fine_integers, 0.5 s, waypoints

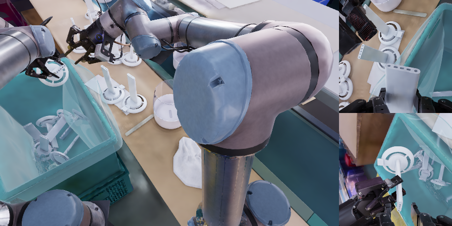R 479 297 307, -7 81 -59, -21 -59 -78, 35. L 494 379 235, 28 -34 -90, -82 40 -41, 45. Camera -112 13 749, 60 -6 -79, -6 -100 4
47939,29690,30656,-21959,1970,1938,3490,49392,37925,23533,-15298,25725,-6841,4468

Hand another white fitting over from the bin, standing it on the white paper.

47068,35426,26262,-21768,2520,2078,3515,49423,37995,23503,-15304,25718,-6836,399
